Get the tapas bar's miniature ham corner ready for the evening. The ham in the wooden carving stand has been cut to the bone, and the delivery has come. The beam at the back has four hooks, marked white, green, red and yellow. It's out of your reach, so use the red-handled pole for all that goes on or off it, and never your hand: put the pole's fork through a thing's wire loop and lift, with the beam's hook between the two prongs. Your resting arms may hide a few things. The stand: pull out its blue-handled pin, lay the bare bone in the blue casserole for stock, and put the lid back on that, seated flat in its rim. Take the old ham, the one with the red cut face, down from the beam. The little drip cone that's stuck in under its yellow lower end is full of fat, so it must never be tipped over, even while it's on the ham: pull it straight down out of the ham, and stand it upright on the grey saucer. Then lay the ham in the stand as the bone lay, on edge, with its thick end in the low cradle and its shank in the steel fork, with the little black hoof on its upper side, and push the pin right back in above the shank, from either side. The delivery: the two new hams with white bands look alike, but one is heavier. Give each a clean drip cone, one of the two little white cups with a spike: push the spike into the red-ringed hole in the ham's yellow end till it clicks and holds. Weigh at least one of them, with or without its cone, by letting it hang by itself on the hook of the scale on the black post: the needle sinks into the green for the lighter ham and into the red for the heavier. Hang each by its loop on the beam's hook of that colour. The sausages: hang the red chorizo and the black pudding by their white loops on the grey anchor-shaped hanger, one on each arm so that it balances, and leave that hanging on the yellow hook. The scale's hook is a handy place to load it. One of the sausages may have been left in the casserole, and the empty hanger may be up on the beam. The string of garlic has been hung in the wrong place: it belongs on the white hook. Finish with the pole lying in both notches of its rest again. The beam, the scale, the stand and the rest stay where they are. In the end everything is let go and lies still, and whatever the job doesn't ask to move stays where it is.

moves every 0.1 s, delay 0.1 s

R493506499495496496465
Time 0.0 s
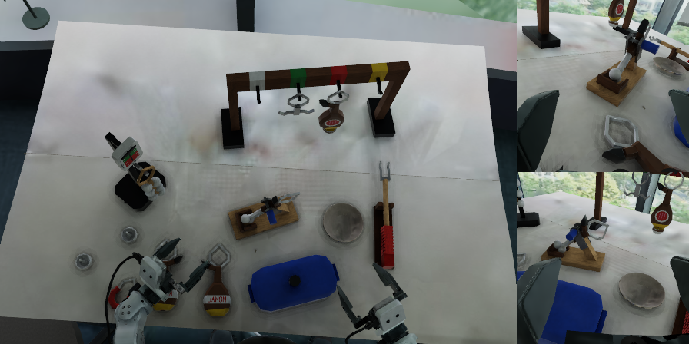C568 R552740287451509587586492550082e570744201 L468759303565509575575480438083e444755221

R487512499491493492465
R482517498487490489479
R480517497486490489500
R480518497485490489500
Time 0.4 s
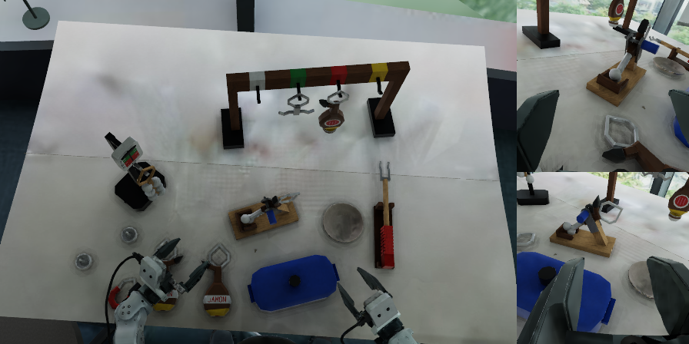C568 R547744287445524580581490558048e575741204 L468759303565509575575480438083e444755221

R480519496485490489500
R481520496485490489500e522478529
R481520496485490488500e521476534
R481520496484490489500
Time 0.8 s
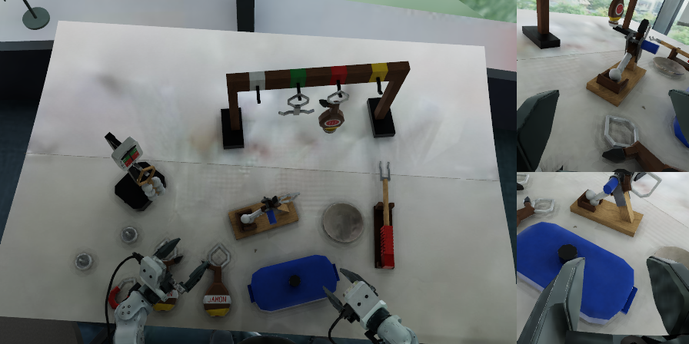C568 R540751286441546566570489570048e583735213 L468759303565509575575480438083e444755221

R482520496484491490500
R490516496488495493500
R493516496489496493500
R493514497490496493500
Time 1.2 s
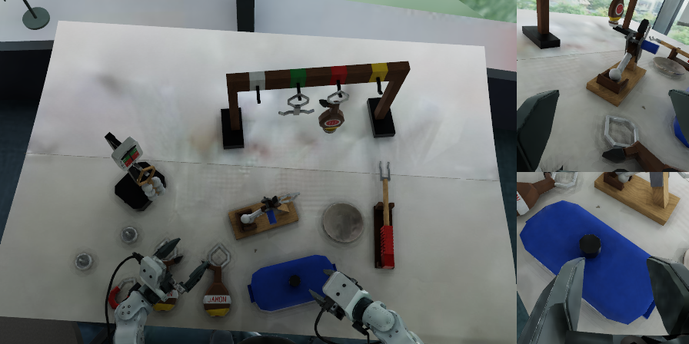C568 R534756285440561551561493579048e588730226 L468759303565509575575480438083e444755221

R493512498491496493500
R496512497491498494500e500491519
R498510498493498495500e499492516
R497508499494498495500
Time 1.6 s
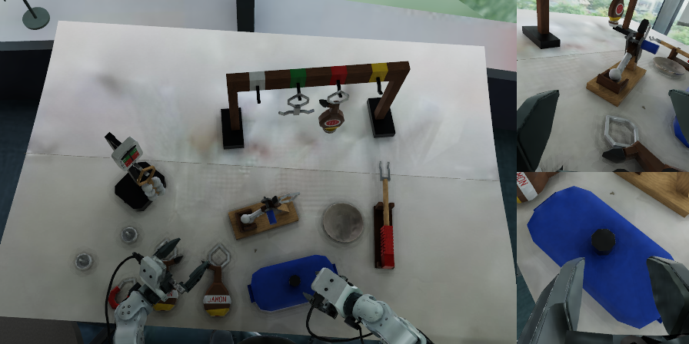C568 R531759284441569542556497583048e588729234 L468759303565509575575480438083e444755221

R496507500495498496500
R496507500494497496500
R497507500495498496500
R499504501497499497500
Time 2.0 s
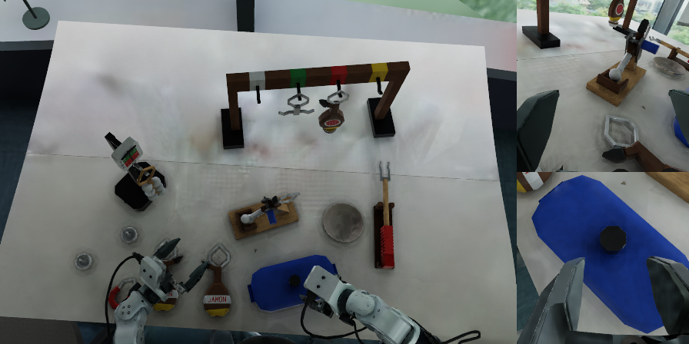C568 R528762284443575535552500586048e587728240 L468759303565509575575480438083e444755221

hold
R502499503
R501497504
R501496504
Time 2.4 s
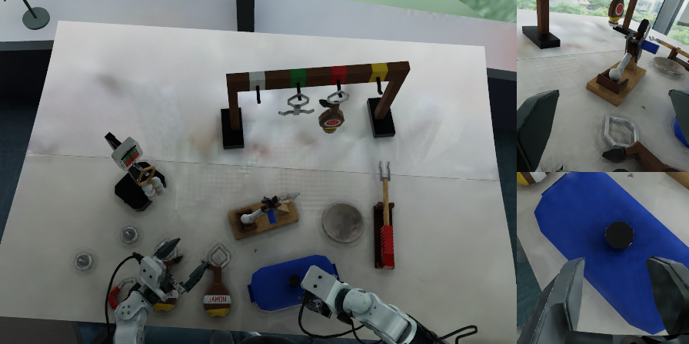C568 R528763283444577532551501586048e586728242 L468759303565509575575480438083e444755221

R501497504
R501498503
R501498502
R501499502
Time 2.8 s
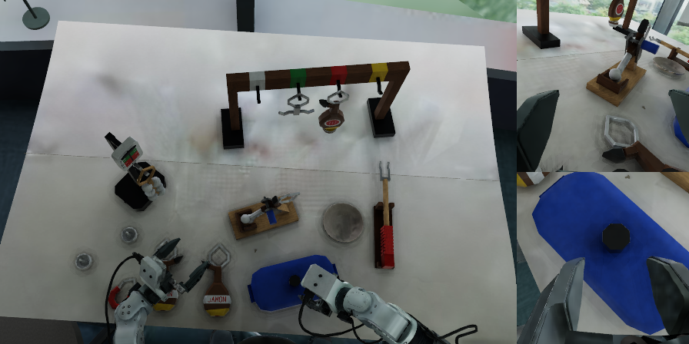C568 R528763284444576532551501586048e586728242 L468759303565509575575480438083e444755221

hold
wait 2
R494506504
R489512507
R488517507
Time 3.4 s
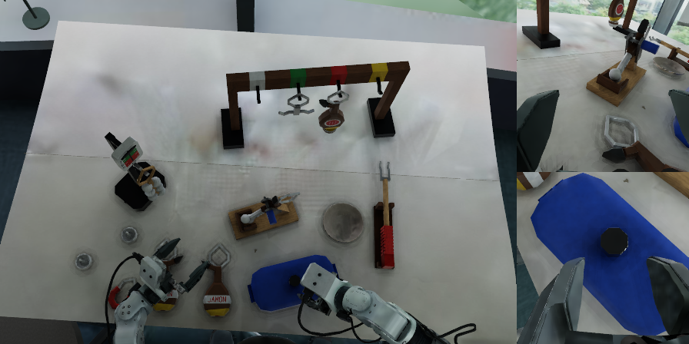C568 R527763285443576533551501586048e585729243 L468759303565509575575480438083e444755221

R491519505
R491517505
R490516505
R494510503
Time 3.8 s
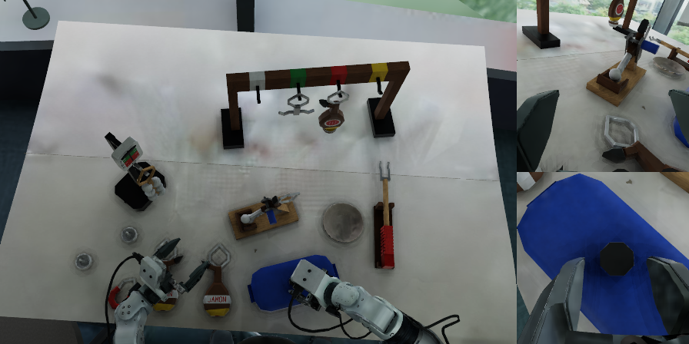C568 R523768287444576533551501586048e582734246 L468759303565509575575480438083e444755221

R497505501
R499501500501500500463
R499500499501500500463
R498500499500499500478
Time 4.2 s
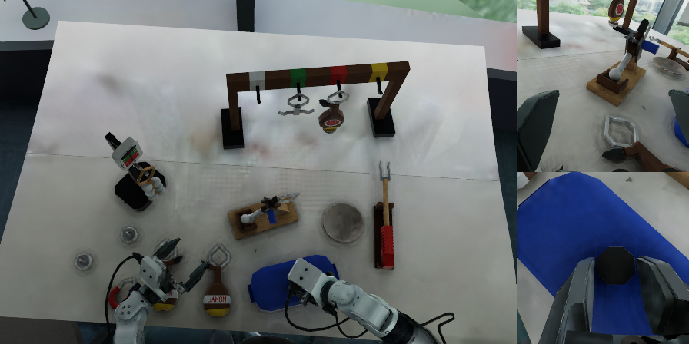C568 R522770288445576533552501586028e581735247 L468759303565509575575480438083e444755221

R498500499500499500487
R499501499500499500487
R499501499500500500487
R499492499
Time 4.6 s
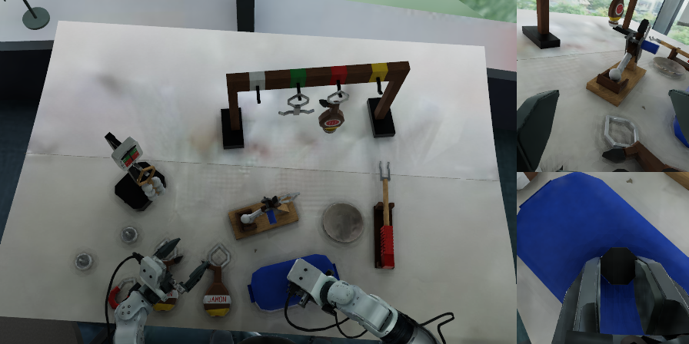C568 R522770288444576533551501586024e581735247 L468759303565509575575480438083e444755221

R499484499
R500480499
R498478500
R498486499
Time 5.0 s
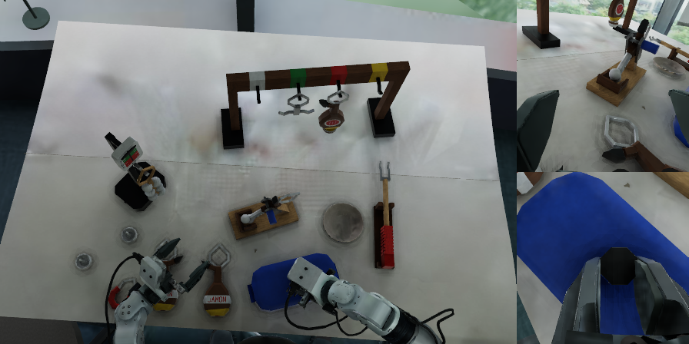C568 R522766288446577533552500586024e581734249 L468759303565509575575480438083e444755221

R499492500
R499496500e503494500
R499496501e503494500
R498496501
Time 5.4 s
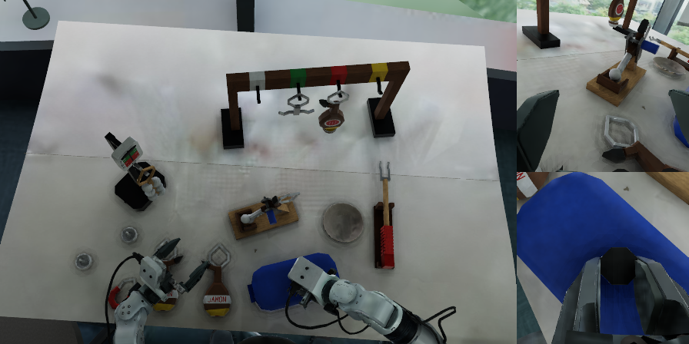C568 R523764288446578533552500585024e581733250 L468759303565509575575480438083e444755221

R496497500
R498497501
R499498501
hold
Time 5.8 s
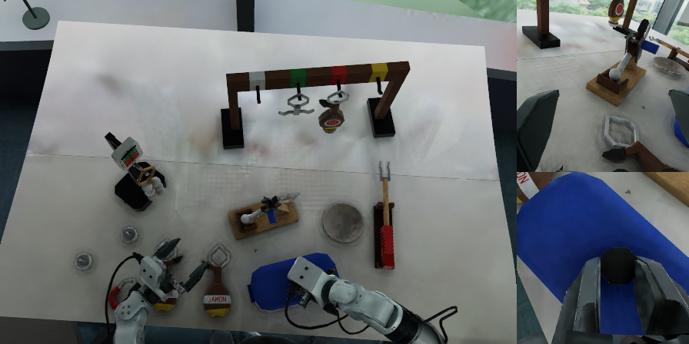C568 R522764288445577533551500586024e581732250 L468759303565509575575480438083e444755221

hold
hold
hold
R504490500500504506490 L505500502503503506460
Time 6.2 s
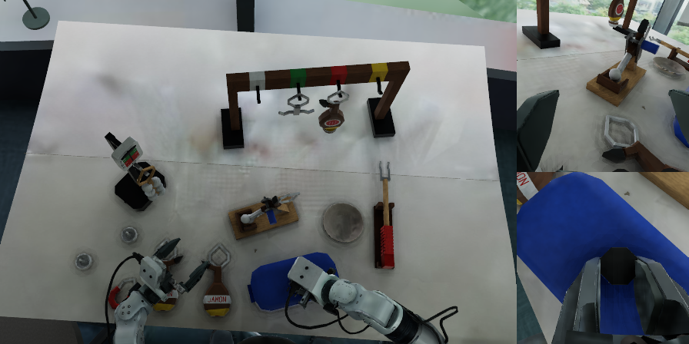C568 R522763288445577533552500586024e582732249 L468759303565509575575480438083e444755221

R506481499499509511490 L509499504507505512460
R514472499500513515490 L513499505509508517468
R517467498502513517490 L514500505510508519487
R527471500505513514490 L513500505509507518500
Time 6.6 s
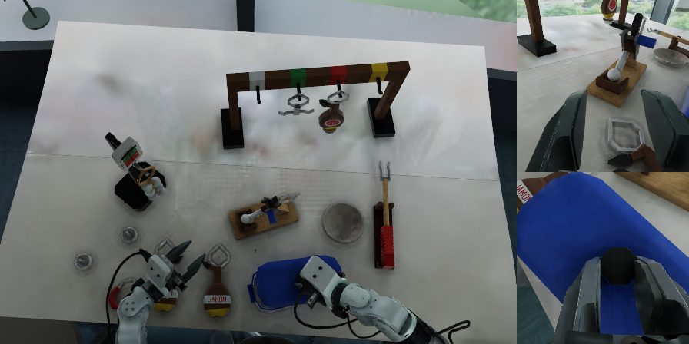C568 R527759287441571539562509578024e585731242 L471759304568512572573495432038e444755223

R530474501507510512490 L512500504508507516500
R533477504508509508490 L510499504507506514500
R538485507509507503490 L510499504507506513500
R540493505508506500490 L510498504507506513500
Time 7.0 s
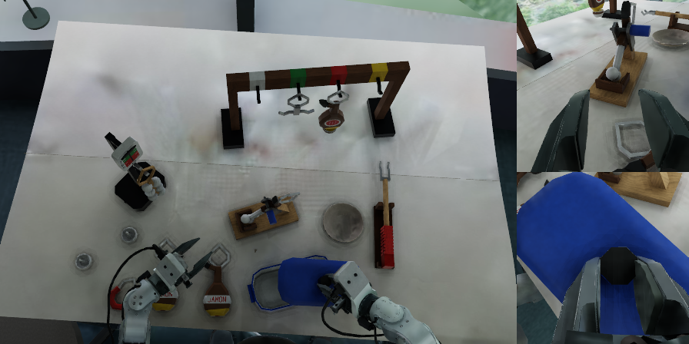C568 R538752286438561550571515569024e588729226 L475759305571518568567514427036e442754226

R543501503507506498490 L510498504508506514500
R530500503506504497490 L506499502505504510500
R528504501504501496490 L506499502505504509500
R531511499502501495490 L507498504506504511500
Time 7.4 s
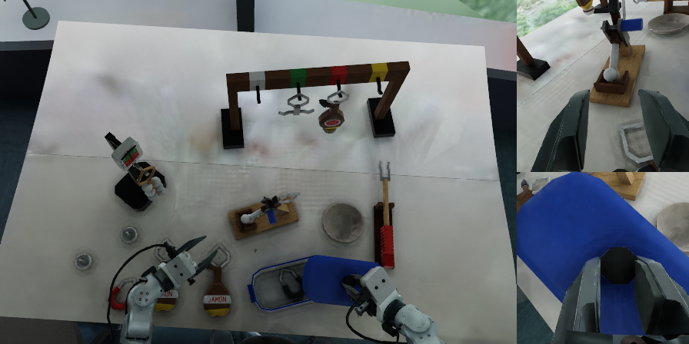C568 R550753286442558557575510566024e587729217 L478759306572522565560527425036e441753229

R540518497501502493490 L509497505508505513500
R528512498501501495490 L506498503506504509500
R526514497500500494490 L506498503505504509500
R528519494498499493490 L507498504506505511500
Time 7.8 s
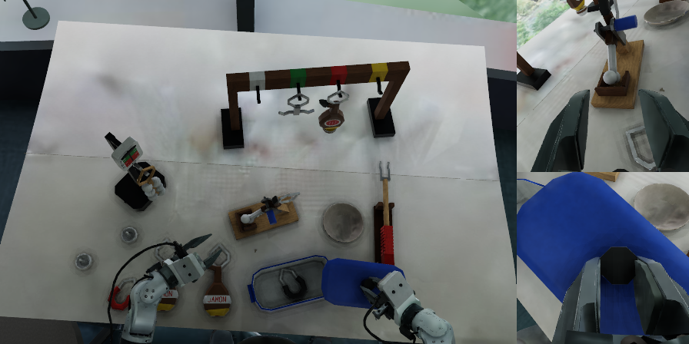C568 R560757285446561559576505565024e586729213 L481758307573526563552539424036e440753231

R535526491496499492490 L508498505507505513500
R524519492497499494490 L506498503505504509500
R523520490496498494490 L506498503505503509500
R524524487494497493490 L507498504507504511500
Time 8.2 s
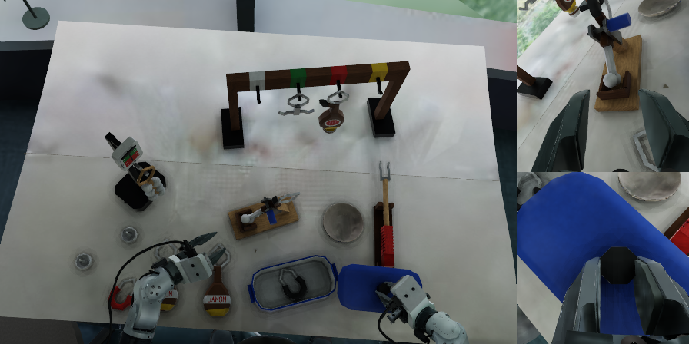C568 R570763283450566557576501565024e586729211 L484758308573530561543549424036e440752234

R531529485492497491490 L508497505508505513500
R529530484492497491490 L510498506509507516500
R526530484492497492490 L512497507510507518500
R516527489495497495490 L513498507511508519500
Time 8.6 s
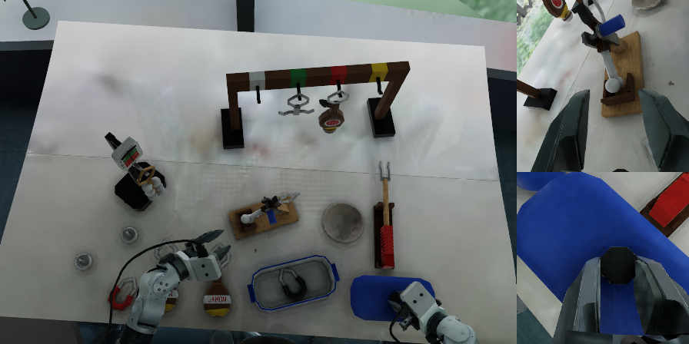C568 R579772279454573550574499568024e586729212 L487758309573535559530561426036e439750238

R508525492496498497490 L512499506511508519500
R503519494 L511499507511508520500
R502516494 L512499507511508520500
R502510495 L512499507511507520500
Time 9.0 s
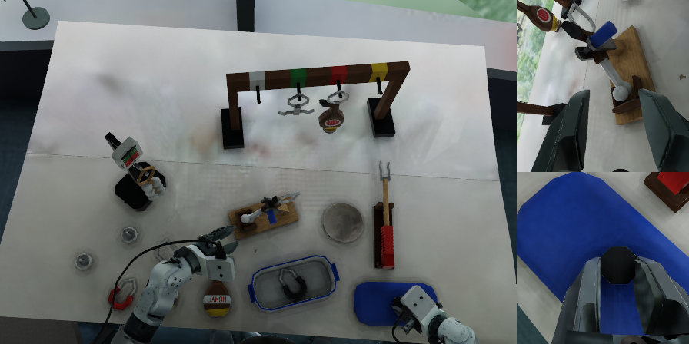C568 R581779277455576547572499569024e586731214 L492757311570543556507575434036e438748244

R501506496 L511500507510507520500
R501503496499500499522 L511499507511507520500
R501503496498501499522 L510498508511507520500
R501503495498501500515 L510498508511507520500
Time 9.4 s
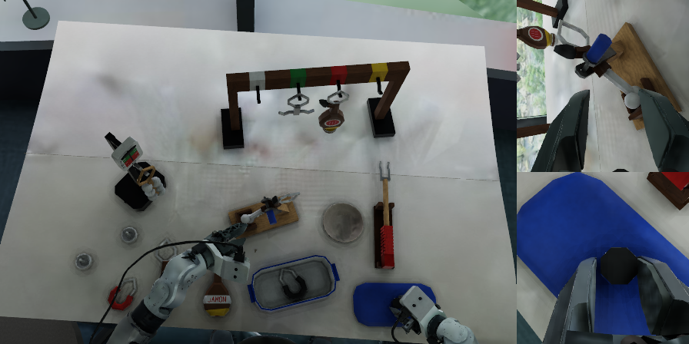C568 R581780277455576547571499570037e586732214 L498757313566551555483581445036e439745250

R501503495 L510498509511507520500
R501502496 L510498509511506520500
R501502497 L510499509511506519500
L505499508508503512500
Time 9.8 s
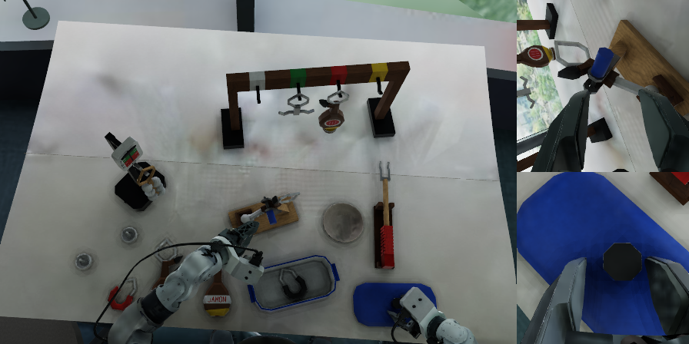C568 R581781276455577546572500569045e585732213 L503756314559558556459581459036e442743257

L503498508507503511500
L504496508507503510500
L506495508508504511500
L503496507506502508500
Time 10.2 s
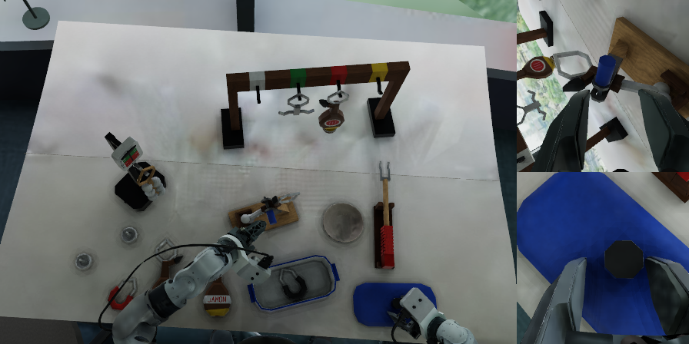C568 R581781276455577546572500569045e585732213 L506757315554562557445578468036e444741261

L503496508506502508500
L504495508507502509500
L505494509508503510500
L502494508506501507500
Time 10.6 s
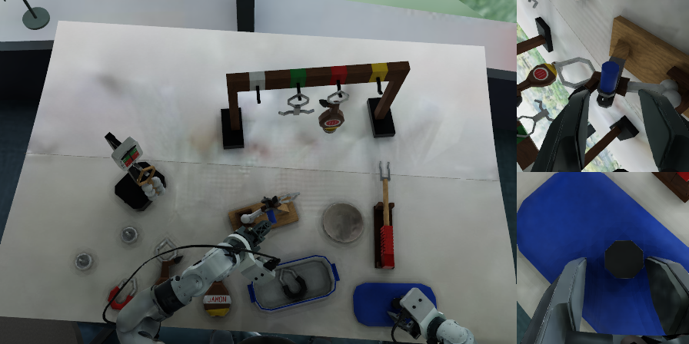C568 R581781276455577546572500569045e585732213 L508757316551564558436573476036e446740263

L500495507503500503500
L499494506
L499493506
L499493505503499500500
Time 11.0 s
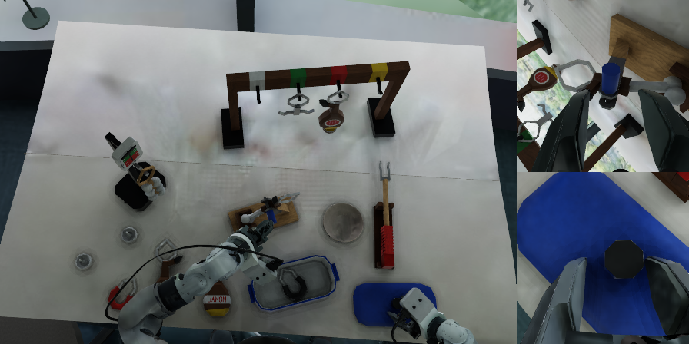C568 R581781276455577546572500569045e585732213 L508758316549565559433571478036e446739265

L499493505503499500500
L499494504
L499495504
L499497503
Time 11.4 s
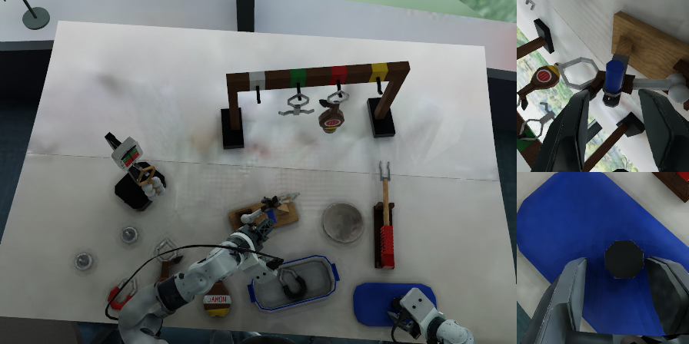C568 R581781276455577546572500569045e585732213 L508757317549564560433571479036e447739265

L499498502
hold
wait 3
R506490494 L503507506
R512481488 L506515512
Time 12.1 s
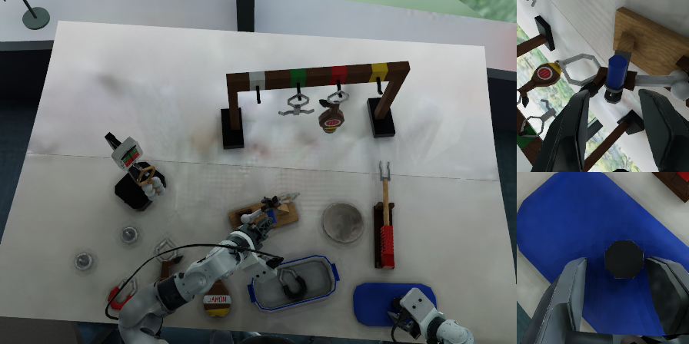C568 R582781276456577546572500569045e585731213 L508756318548563561433571479036e447739265

R514475488 L508519513
R512473492 L507519511
R507482497 L507516510499500502500
R503490500 L508515510
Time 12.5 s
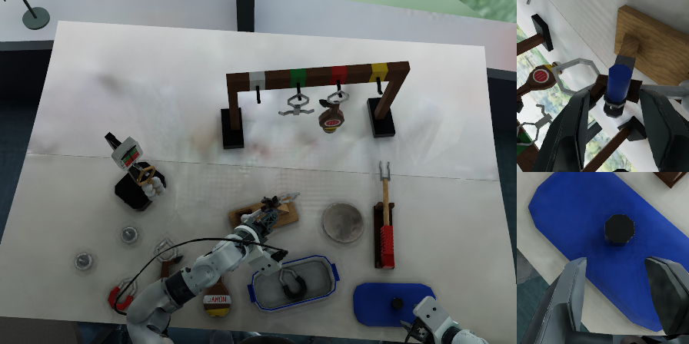C568 R587775270457578546573500569045e586727209 L511761322548563561434572479036e450740267

R500496502 L505511506
R500497501 L501507502
L500503499500501501470
L501502499500501501470
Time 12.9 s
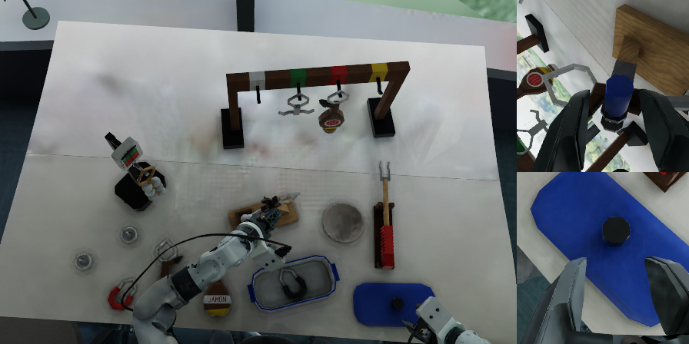C568 R587773271456577547572499569045e586726209 L513763325548563561433571478029e453741268

L501502498499501501485
L501502499499500500492
L501501499499500500492
L501501499500500500492
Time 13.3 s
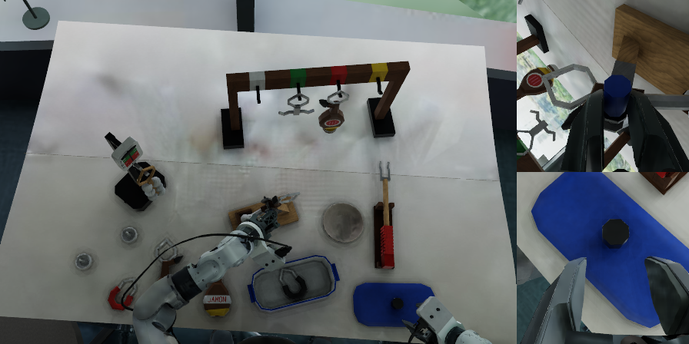C568 R587773271456577547572500569045e586726209 L513764325547564561433571479015e453741268

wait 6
L504501491
L507501483
L506501484
L506501485
L506501485
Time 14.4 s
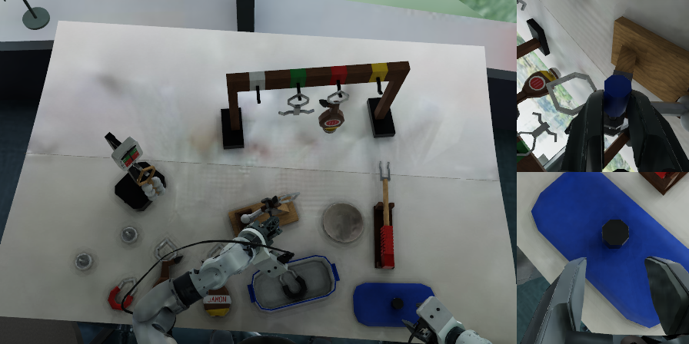C568 R587773271456577547572500569045e586726209 L514764321547564561433571478015e453742267

L506501484
L505501487
L504501490
L504501490
